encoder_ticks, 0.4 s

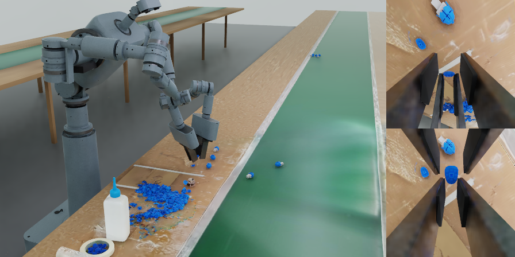R joints 42 94 -32 -89 66 43 54, 392 -9 77, 22 31 -93, 81 -59 0, 15. L joints -158 -106 141 -88 -18 110 -114, 416 22 83, -10 -14 -98, 82 -58 0, 30. Camera 987 -1685 865, -31 89 -34, 94 33 0
2530,3118,1689,1038,2799,2542,2658,15,255,842,3650,1052,1845,3294,749,30

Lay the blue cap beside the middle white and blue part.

2530,3118,1689,1038,2800,2543,2658,12,251,843,3660,1054,1839,3291,736,30
